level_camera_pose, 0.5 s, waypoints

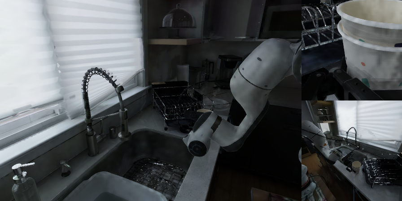R 294 470 856, 35 19 92, 93 1 -36, 75. Camera 566, 0 36 93, 100 1 0
R573618464535519592593501464075

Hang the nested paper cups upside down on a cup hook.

R575589465547527584571546446074
